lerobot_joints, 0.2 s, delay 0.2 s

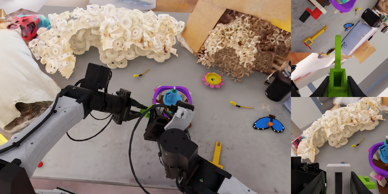R joints 58 57 37 10 39 36, 263 -5 278, 94 32 -14, 22 -84 -50, 29. L joints -10 78 61 -36 51 -84, 294 42 223, 23 -84 -50, 72 -20 67, 20. Camera -66 -12 752, 62 8 -78, 13 -99 0
{"right_j1.pos": 57.8, "right_j2.pos": 56.9, "right_j3.pos": 37.0, "right_j4.pos": 10.0, "right_j5.pos": 38.5, "right_j6.pos": 36.4, "right_grip.pos": 30, "left_j1.pos": -10.5, "left_j2.pos": 77.8, "left_j3.pos": 61.1, "left_j4.pos": -36.4, "left_j5.pos": 51.5, "left_j6.pos": -83.7, "left_grip.pos": 21}

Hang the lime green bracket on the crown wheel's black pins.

{"right_j1.pos": 57.8, "right_j2.pos": 56.9, "right_j3.pos": 37.0, "right_j4.pos": 9.8, "right_j5.pos": 38.9, "right_j6.pos": 36.5, "right_grip.pos": 0, "left_j1.pos": -10.5, "left_j2.pos": 77.8, "left_j3.pos": 61.1, "left_j4.pos": -36.4, "left_j5.pos": 51.5, "left_j6.pos": -84.0, "left_grip.pos": 0}
